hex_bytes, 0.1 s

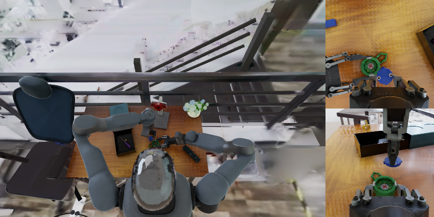R -67 1256 508, -86 50 8, 9 1 100, 52. L -105 1202 530, 0 100 1, -97 0 23, 37. Camera 1268, -1 84 55, 100 1 0

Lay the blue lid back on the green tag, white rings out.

800800800800800800E5D81779D80380380E84CFFF
